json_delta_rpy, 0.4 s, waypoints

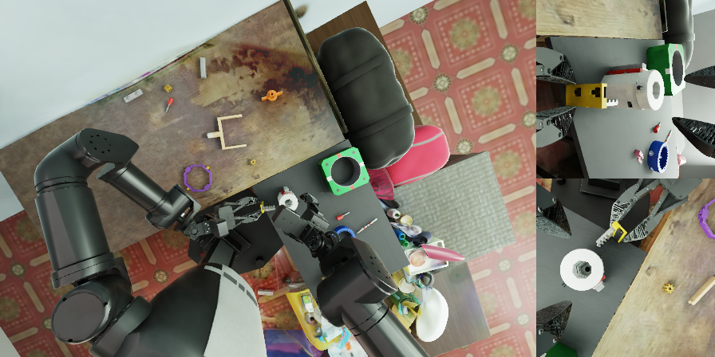R 342 1 124, -3 26 -97, 99 13 0, 77. L 256 71 16, 68 -53 -50, -61 -79 0, 28. Camera 416 173 819, -8 -7 -99, 66 -75 0

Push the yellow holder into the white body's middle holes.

{"right": {"position": {"x": -1.2, "y": 13.3, "z": -41.1}, "rotation": {"roll": -0.1, "pitch": -0.1, "yaw": 0.2}}, "left": {"position": {"x": 1.5, "y": -0.1, "z": 0.7}, "rotation": {"roll": 0.0, "pitch": -0.2, "yaw": 0.1}, "grip": 0.00}}
